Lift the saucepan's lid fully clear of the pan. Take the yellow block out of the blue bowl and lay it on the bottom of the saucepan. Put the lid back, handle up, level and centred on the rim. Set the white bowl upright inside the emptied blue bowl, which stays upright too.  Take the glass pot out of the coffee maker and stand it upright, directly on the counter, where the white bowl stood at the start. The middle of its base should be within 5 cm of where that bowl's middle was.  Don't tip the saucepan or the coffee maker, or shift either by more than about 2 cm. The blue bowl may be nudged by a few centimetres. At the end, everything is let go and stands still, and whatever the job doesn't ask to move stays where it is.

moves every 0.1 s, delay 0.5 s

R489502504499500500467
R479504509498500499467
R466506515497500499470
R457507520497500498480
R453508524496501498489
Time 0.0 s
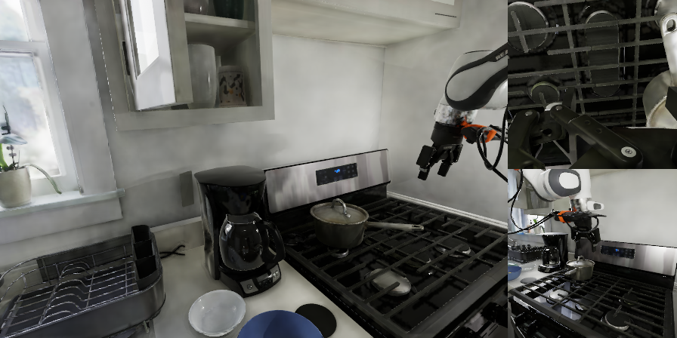C513 R632558435490598518408498460087e663457313

R452508525496501498500
R452508526495501499500
R453508526495501499500
R454508525495502499500
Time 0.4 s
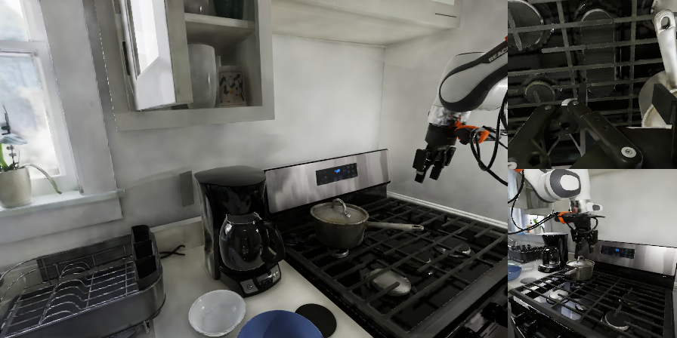C513 R625559436491598517409499459057e661456317

R454508524494502498500
R453508522494502498500
R453508522494501498500
R453508522494501498500
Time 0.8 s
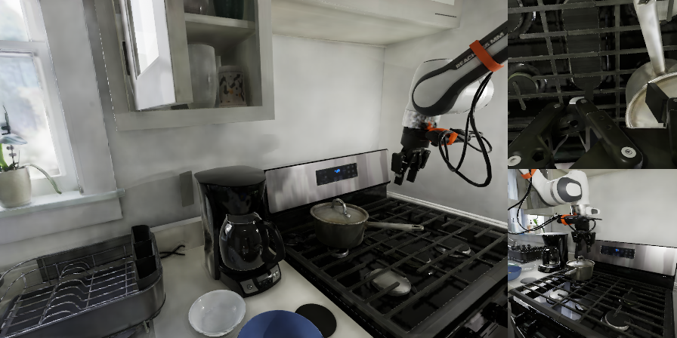C513 R613561441493599514409500458055e656455326

R453508522493502498500
R453508522493502498500
R453508522494502498500
R465506517495502499500
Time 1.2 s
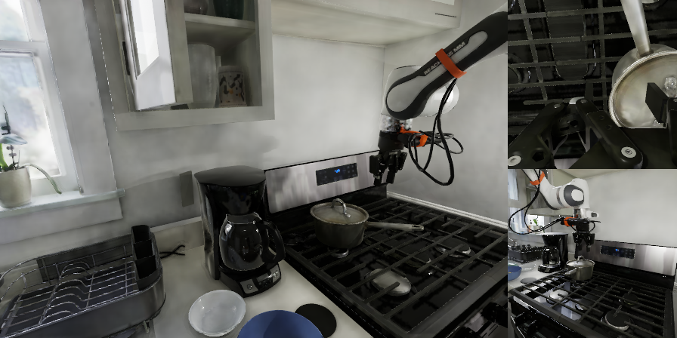C513 R599564448495599511410500457055e648456339

R469506515495502499500
R473505513495502499500
R474503511495502499500
R477502509496502499500
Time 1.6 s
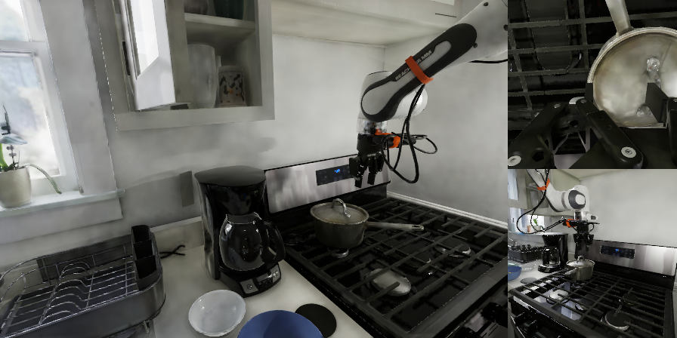C513 R586566453497600507410501457055e640458349

R479502507496502499500
R482502506497502499500
R485502505497502500500
R486502504497502500500
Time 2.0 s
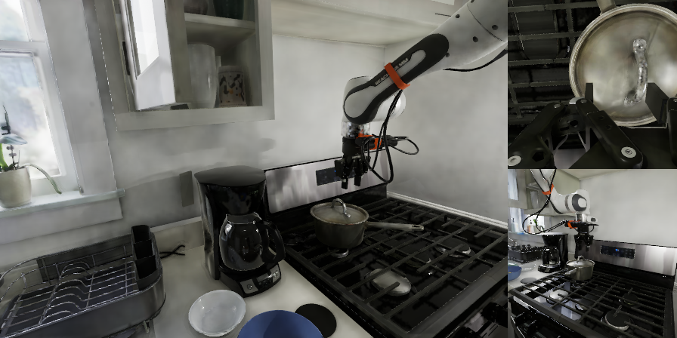C513 R579568456499600504410501456055e635461355

R487501503497502500500
R487501503497502500500
R487501502497502500500
R490501501497502500500
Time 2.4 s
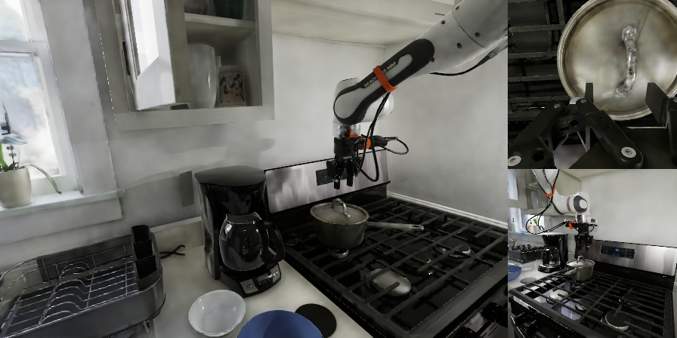C513 R573569459500600503410501456055e632464359

R492500500497502500500
R494500499497502500500
R495499498498502500500
R496499498498502500500
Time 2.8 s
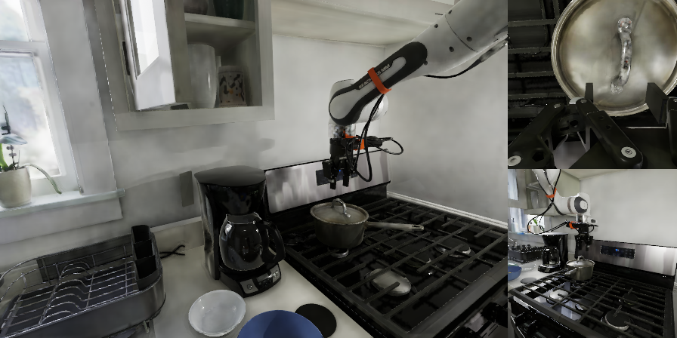C513 R570569460500600502410501456055e630465361

R496500497498502500500
R497500498
R498500499
hold
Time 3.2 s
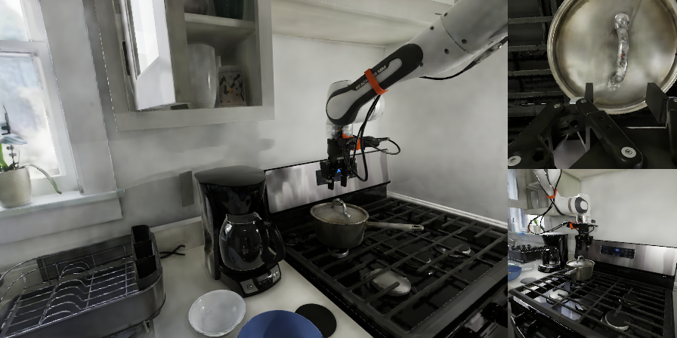C513 R569569461500600502410501456055e629466363

hold
hold
hold
hold
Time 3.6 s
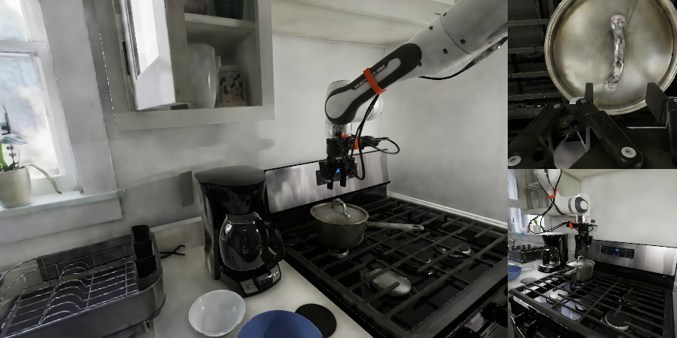C513 R568569460500600500410500457055e629466363

R502508493500501500500
R503515487500502500500
R503527486
R503536488
R502535493
R501531497
R501524499
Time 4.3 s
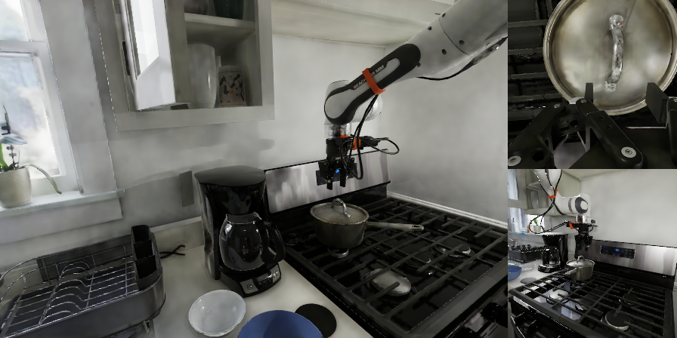C513 R568570460500600500409500458055e628466363

R500519500
R500512500502500502460
R500507500502500502460
R500503500503500502460
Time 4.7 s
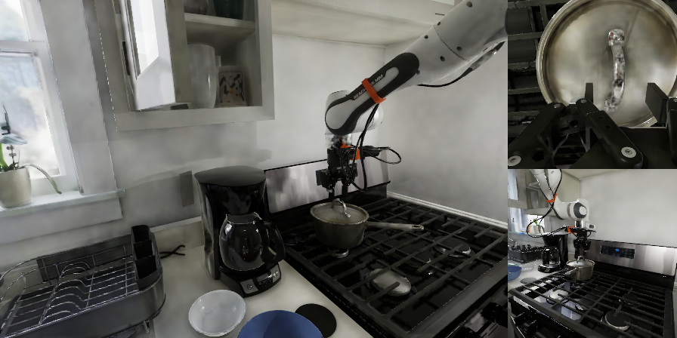C513 R569580456502600498409500459055e628467364

R500501501503500502460
R500501500503500501466
R501501499502500501476
R502500498501500501485
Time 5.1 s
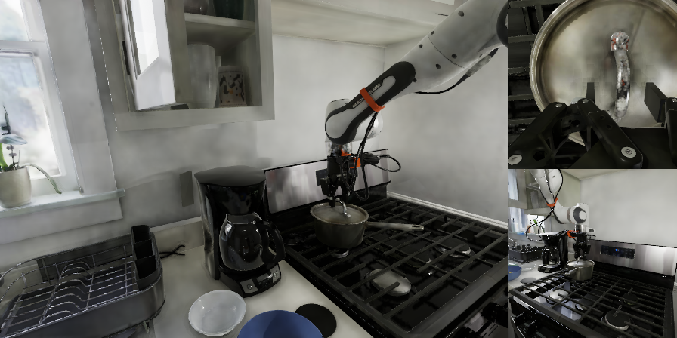C513 R569584456502600497409500459043e627468366

R502500498501500500487
R502500498501500500487
R502500498500500500487
R502500498
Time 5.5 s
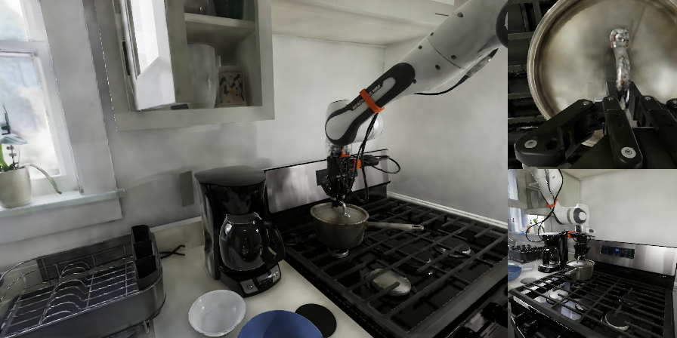C513 R569584457501600499409500459014e627468366

R502500498
R502500499
R501500499
R502494498
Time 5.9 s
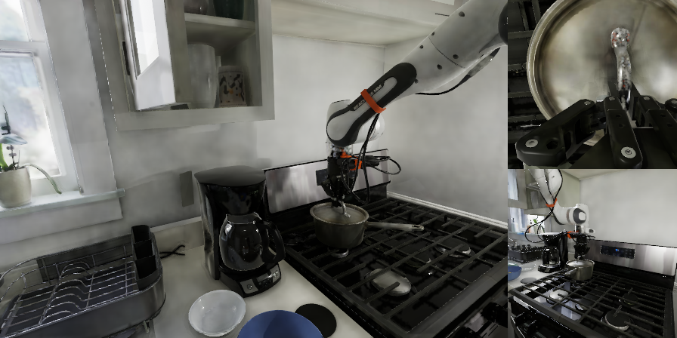C513 R569584457500600500409500460013e627468365

R503488496
R503478495
R503468495
R503458496
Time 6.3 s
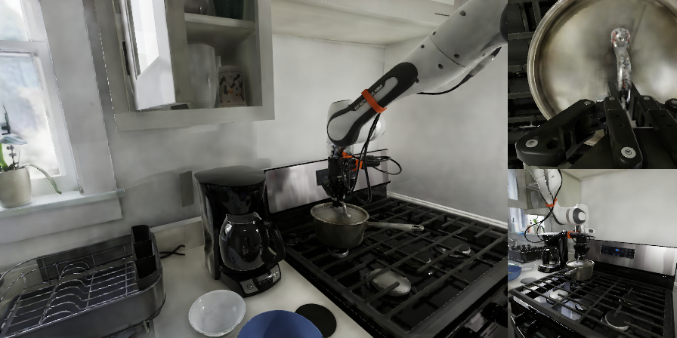C513 R569584456500600500409500460013e627468365

R503452497
R502461498
R501472500
R500483502
R499490503
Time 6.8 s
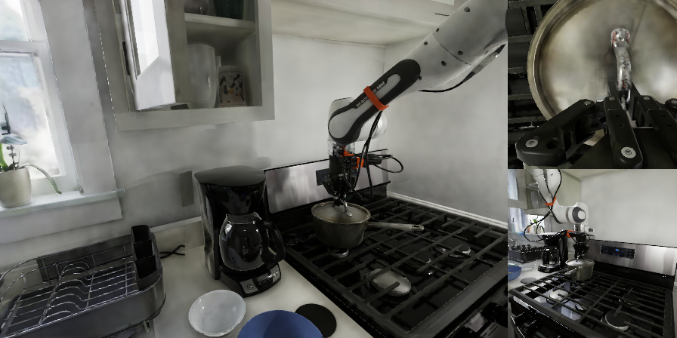C513 R570582455500600500409500460013e628467363

R499492503
R499492504
R498493504
R499495504
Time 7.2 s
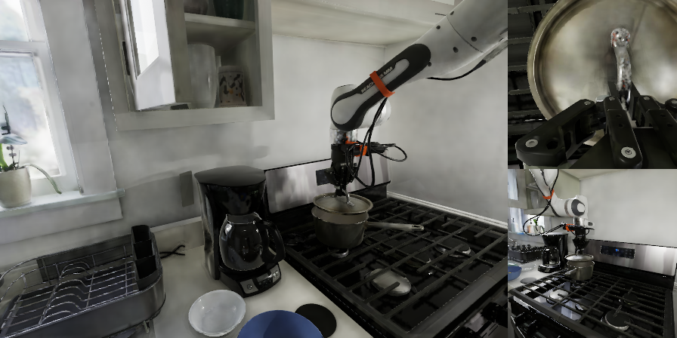C513 R570573454499600500409499460013e631464359

R499498503
hold
R500502501
R500503501
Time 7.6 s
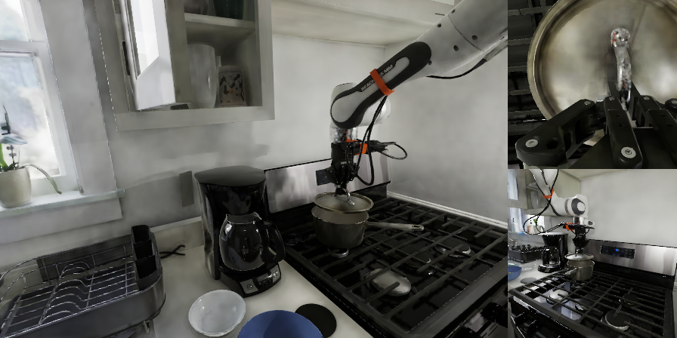C513 R570571454500600499409499460013e631464359

R500503501
R500502501
R500502501
hold
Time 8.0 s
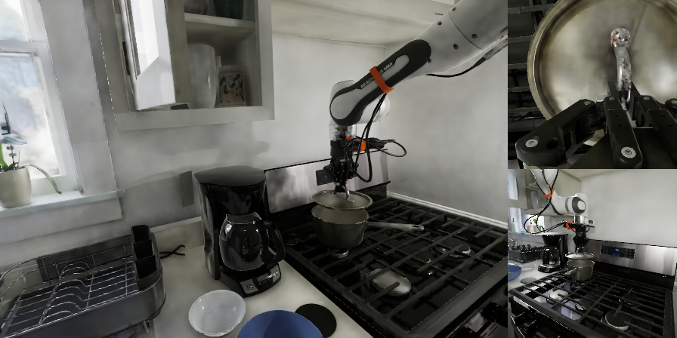C513 R570570454500600499409499460013e631464359

hold
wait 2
R501500490
R502500478
R504500464
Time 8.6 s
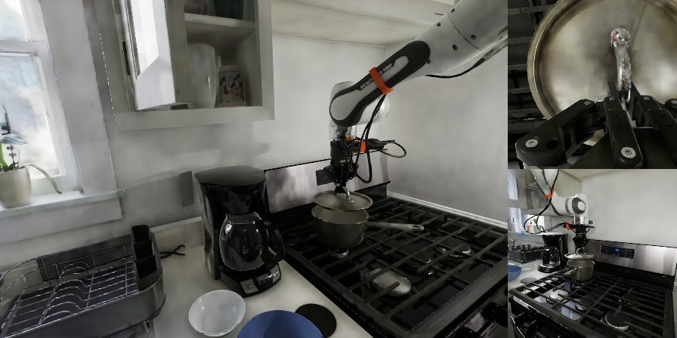C513 R570571454500600499409500459013e631464359

R506499452
R508497445
R509496442
R510495441503500501490
R511496441503500502490
R511497442503501502490
R511497442503501502490
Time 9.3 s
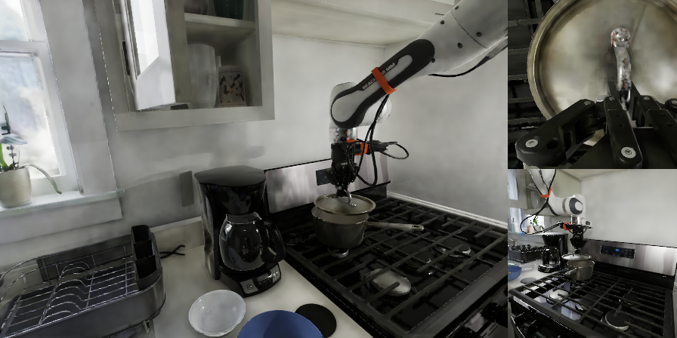C513 R570572446501600497409500459013e632462355

R511498443503501502490
R510498443503501502490
R510498444503501502490
R510498444503501502490
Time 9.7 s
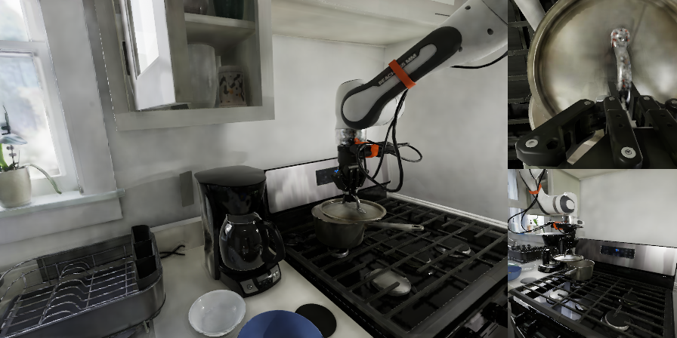C513 R571572433502600497409501459013e637458347

R509506448503501503490
R509513451503501503490
R508526462503501503490
R506536473502501503490
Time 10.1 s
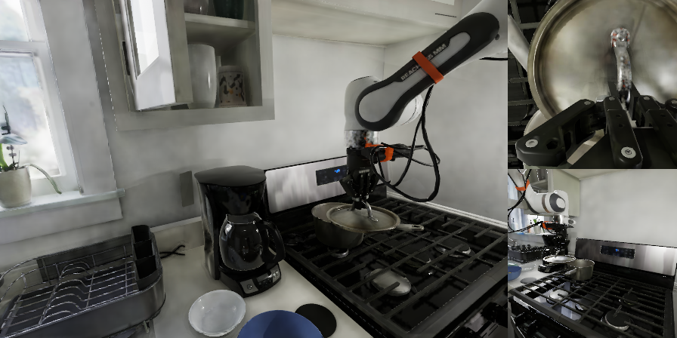C513 R574572417503600497409501459013e644456337

R504543483502501503490
R503547490501502503490
R500548494501502503490
R499546496501502502490
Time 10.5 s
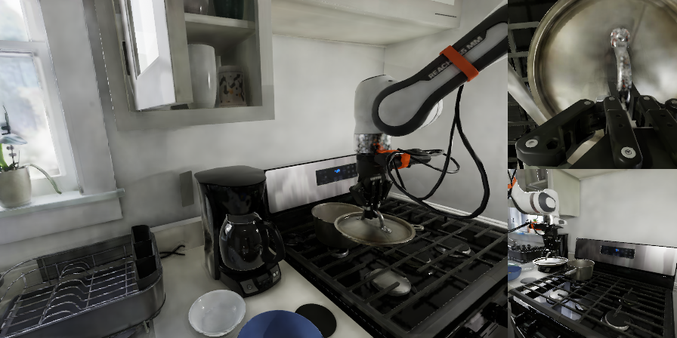C513 R575574405503600498409502458013e648455330

R499536498
R499530498
R499525499
R500521499
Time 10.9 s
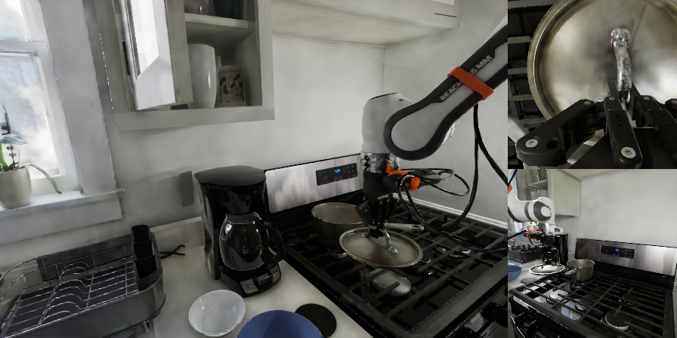C513 R577587400502600499409501458013e646455332

R501519498
R502513498
R502511498
R502509498
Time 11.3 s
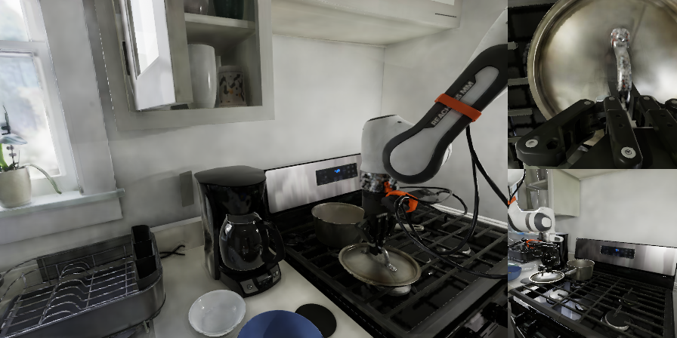C513 R577597400502600498409501459013e640456338

R502508498
R502509498
R503510498
R503510498
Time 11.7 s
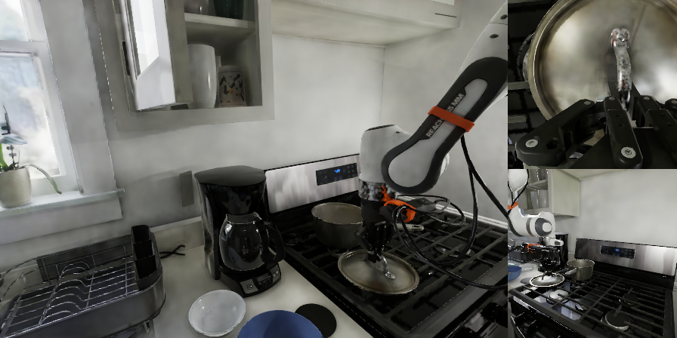C513 R576602400502600498409501459013e637457342

R503507498501501502537
R503504498501501502537
R503502498502501502536
R504501497501501501528
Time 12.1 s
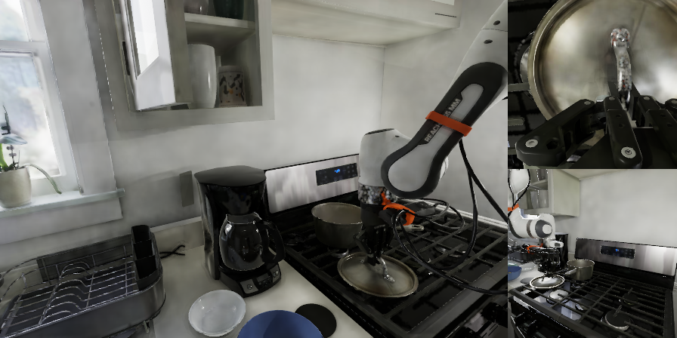C513 R576604400502600499409501459013e636458343

R504502497501501501519
R504502496501501501510
R504501496
R503500497
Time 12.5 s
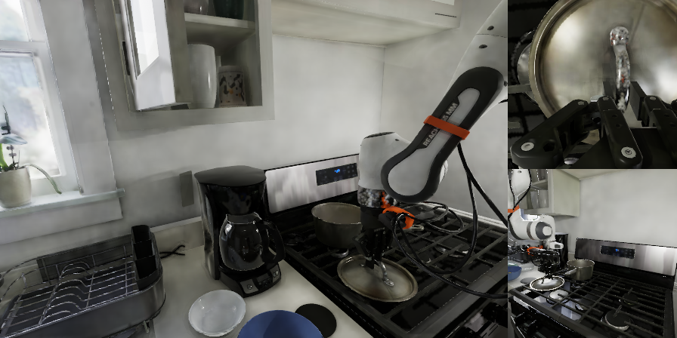C513 R576606401501600499409501459031e635458344

R502498498
R500497499
R500497500
R500498500
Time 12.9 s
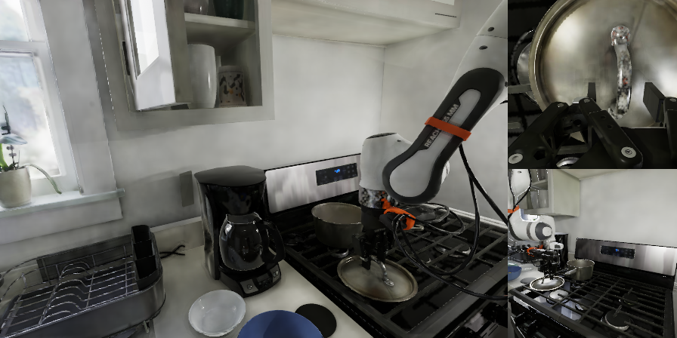C513 R576607400500600499409500459050e635458344

hold
hold
hold
hold
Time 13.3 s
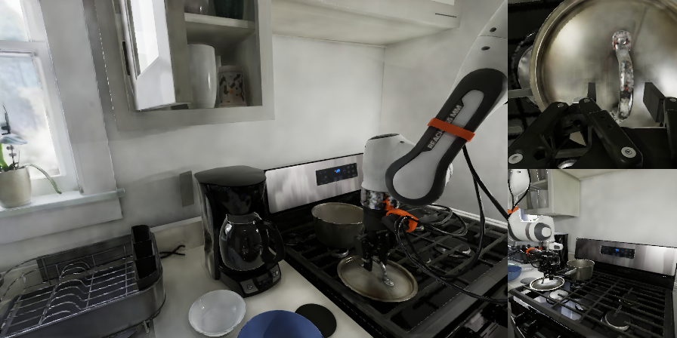C513 R577606400500600500408500460050e636458344

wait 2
R500488500
R499476500
R492467493499497500500
R484462486499496499500
R473470477499493500500
R465482470498492500500
R461493465498491500500
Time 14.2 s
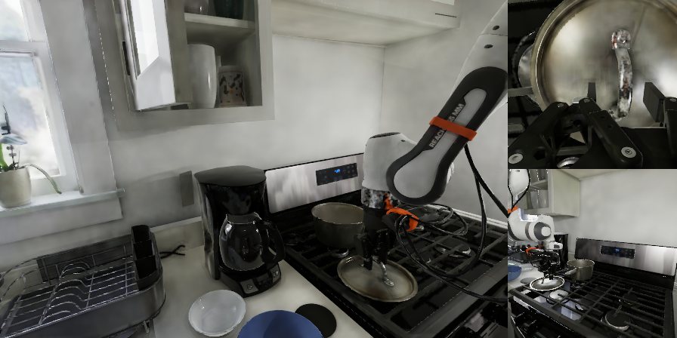C513 R577605400500600501408500460050e637457342

R460499465497491499500
R459502466497492499500
R458503468497492499500
R457505469497492499500
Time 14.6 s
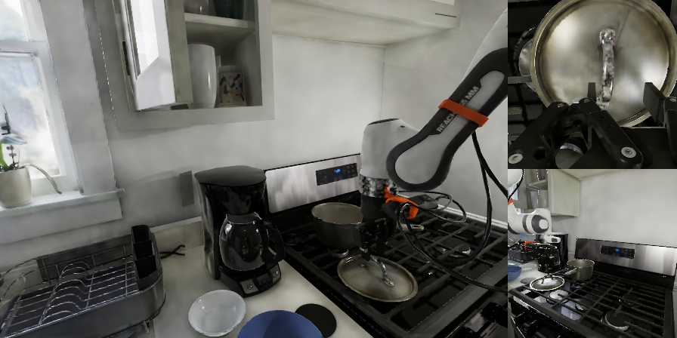C513 R572596396500600502411501454050e640456336

R457506469497491499500
R456507470497491498500
R456507470497491498500
R456507471497491498500
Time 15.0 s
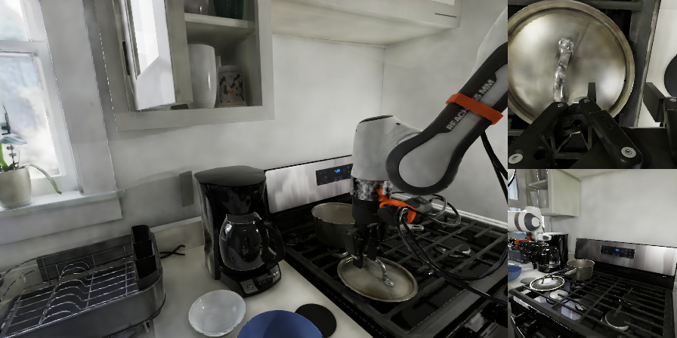C513 R563595387499600503415501447050e639456334

R457507471498491498500
R457508471498491497500
R457508471498491497500
R457508470498491497500
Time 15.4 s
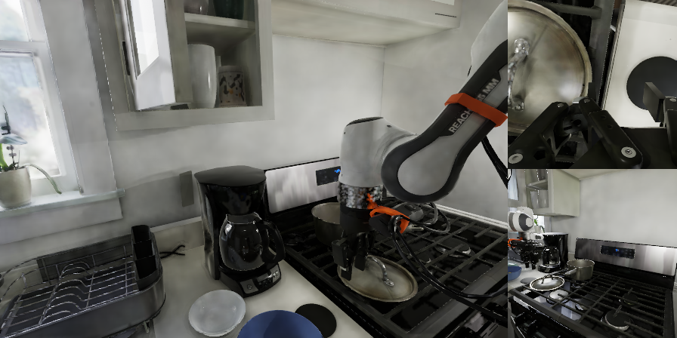C513 R551595376498600502421500439050e635457335

R456508471498491497500
R457509471498491497500
R456509471498491497500
R456509470498491497500
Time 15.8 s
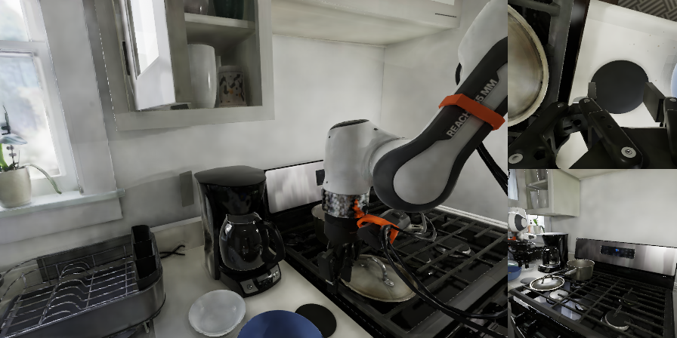C513 R541596368498600502426499432050e630458337

R457510471499491497500
R468509479499493497500
R471509481499494497500
R474509484499495497500
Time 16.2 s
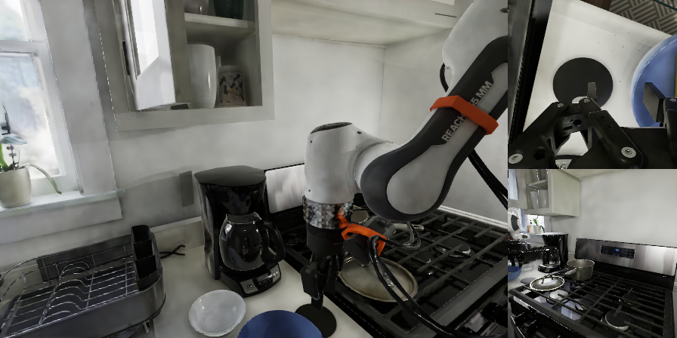C513 R529596357498600501434499425050e623460339

R475508485499495497500
R478508486499496497500
R481508488499496497500
R483508490499497497500
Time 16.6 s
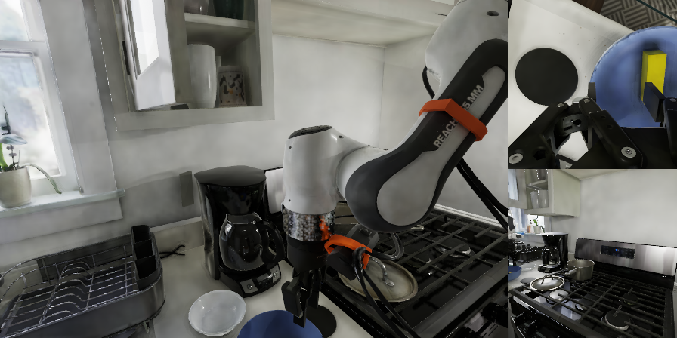C513 R519597349498600501440499420050e617463340

R485508491499497497500
R486508492499498497500
R487508492500498497500
R488508492500498497500
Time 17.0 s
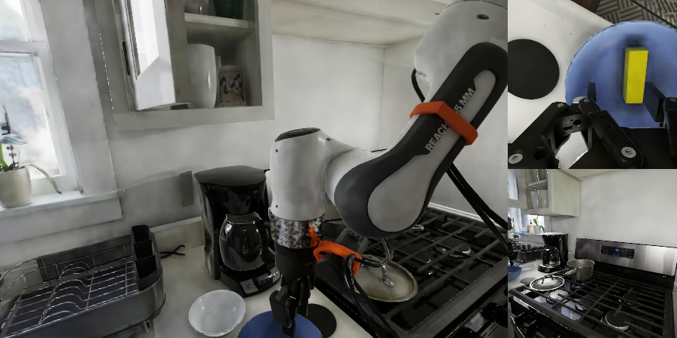C513 R514597345498600500444499417050e614465341

R488508492500498498500
R491508494499498498500
R493508496
R495508498
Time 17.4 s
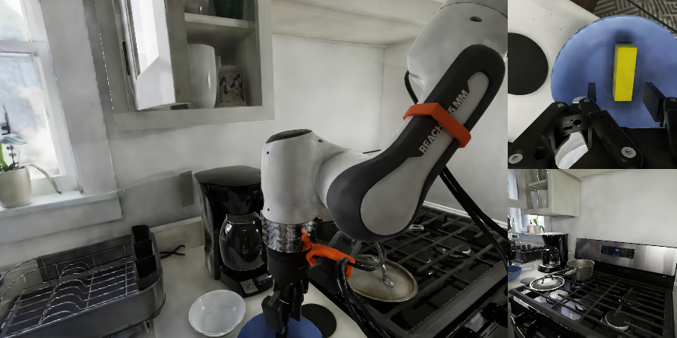C513 R511597343498600500446499416050e611466341

R495507498
R495507498
R496507498
R496507498
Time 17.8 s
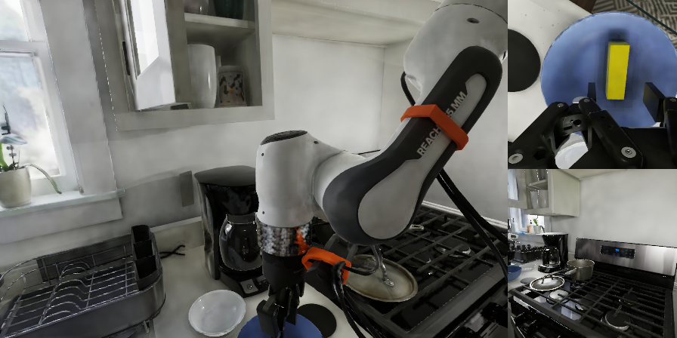C513 R509598342498600500447499415050e610467341

R497505499
R498503500
hold
R501499502
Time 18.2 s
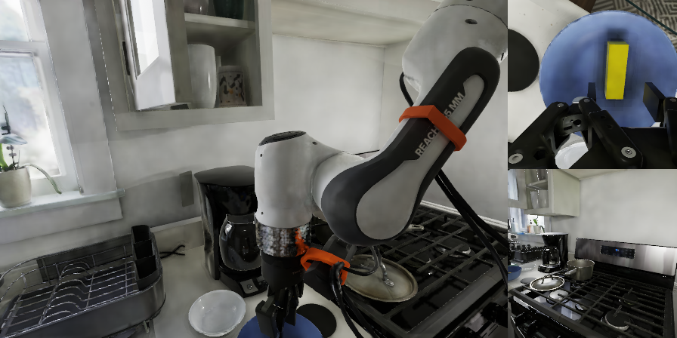C513 R509598341498600500447499415050e609468341

R502498502
R502498502
R502498501
R502498501
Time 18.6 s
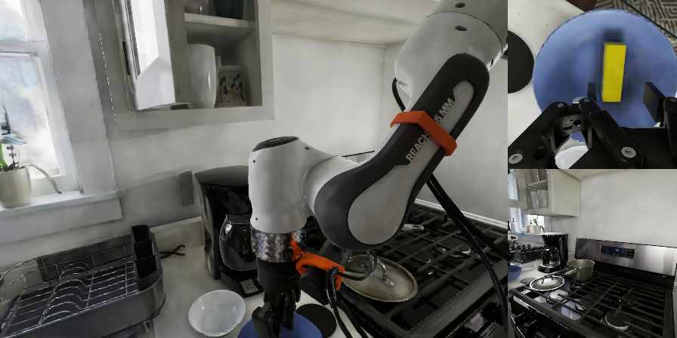C513 R508600341500600499447499415050e607469342

R502498501
R502498501
R502498501
R499509500501500500500
R497520500501501500500
R494533499
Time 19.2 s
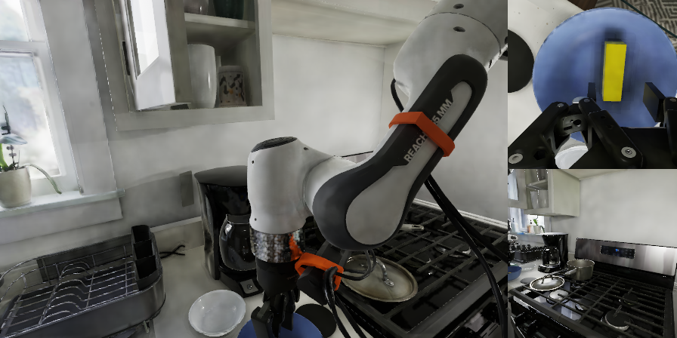C513 R508600341500600499447499415050e607469342

R491545498500504500500
R489550497499504501500
R488551497498504502500
R488543497498504502500
R488534498499503502500
R488526497499503503500
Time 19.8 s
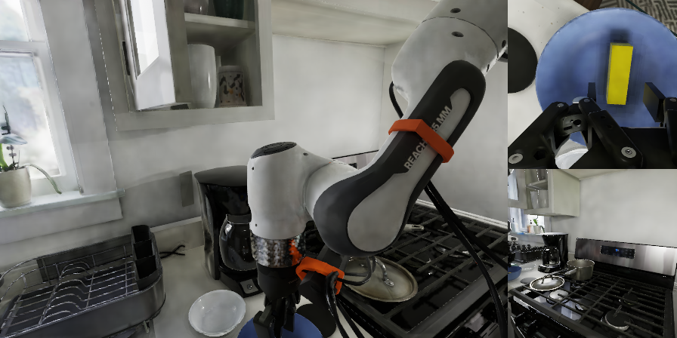C513 R509605342502600501448502414050e605471343

R489521497499503503500
R490515496499503503460
R491512497500503503460
R491509497500503503460
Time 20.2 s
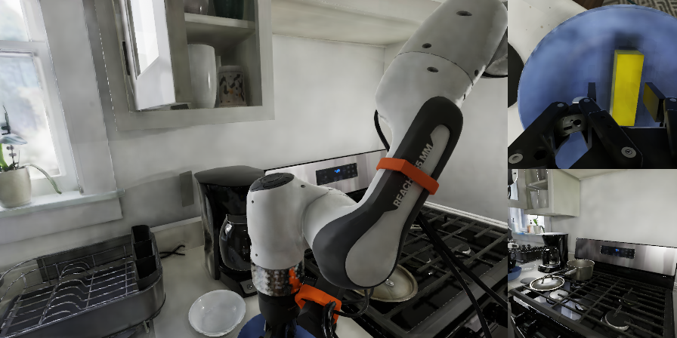C513 R509616342503600501448502415050e599476344

R492508496499504502462
R492508496499504502471
R492508497499503502474
R493508497499503502474
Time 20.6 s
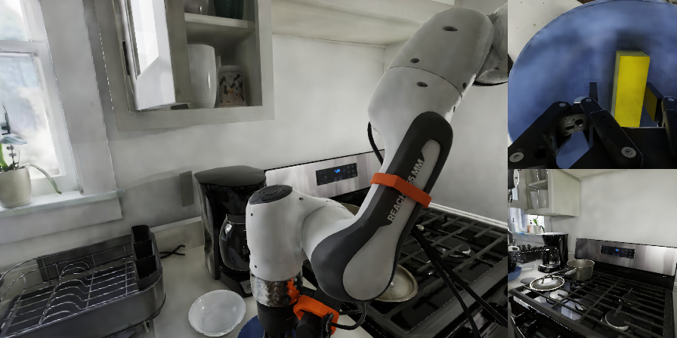C513 R508620342502600501448502415038e597478345

R495508497499502501474
R498508497
R499508497
R500508497
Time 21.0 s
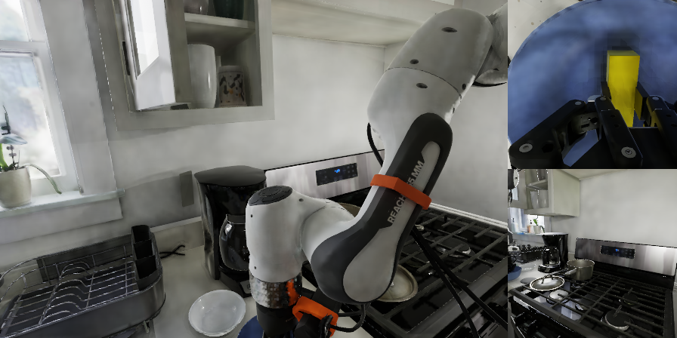C513 R507620342502600501447502415026e596479345

R500508497
R501499497
R502490497
R504475497
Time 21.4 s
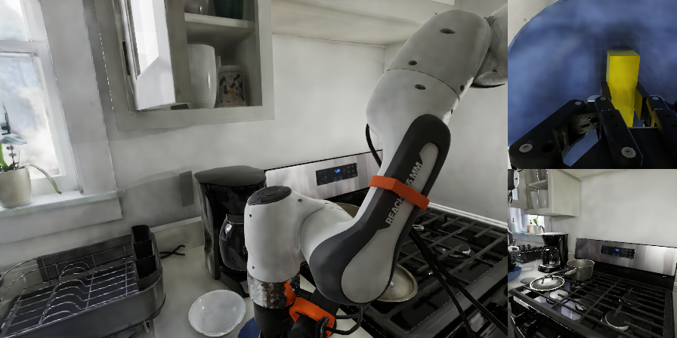C513 R506620342501600501445501416026e596479345

R505459497
R509444501
R515433506
R519436509
R522443510499498498490
R523461505499497498490
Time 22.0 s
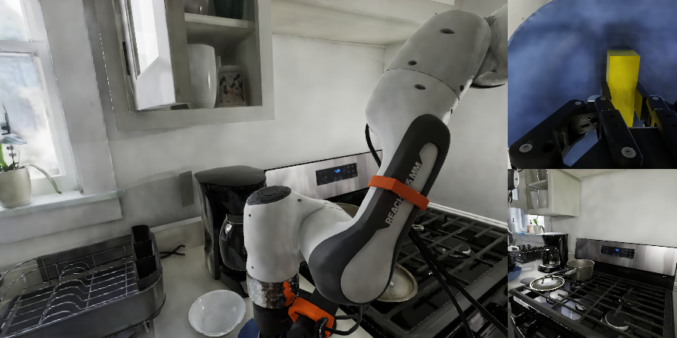C513 R505618341499600501445500416026e597478345

R523475501499497497490
R522485497498497497490
R520489496498497497490
R518488497498497497490
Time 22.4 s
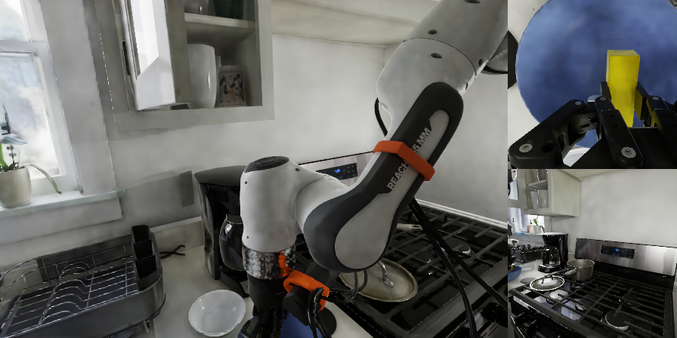C513 R503604344498600501443500418026e602473343

R517487497498497497490
R514487499499498498490
R510489500
R506493500
